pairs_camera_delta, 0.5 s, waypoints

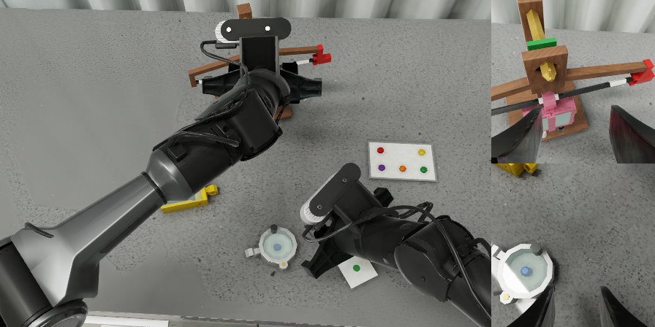R 112 87 660, -38 -1 93, 72 -63 29, 30. L 31 -126 658, 15 -39 91, 99 3 -15, 48. Camera 715, -4 -47 -88

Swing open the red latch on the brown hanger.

R: position x=+0 y=+0 z=+0 grip=+1 | L: position x=-15 y=-8 z=-9 rotation rx=+2.2 ry=-3.2 rz=+0.2 grip=+1
